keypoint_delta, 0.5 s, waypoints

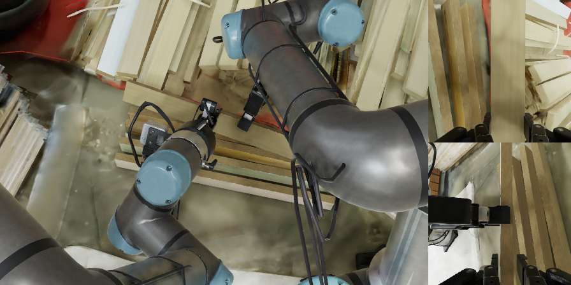R 62 1116 532, -41 70 -59, 25 71 66, 27. L -3 1124 536, 25 71 66, 25 -71 66, 43. Camera 1263, 0 92 40, 100 0 0

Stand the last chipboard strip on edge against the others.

R499503497506518517493480481 L500498498504488512495513488
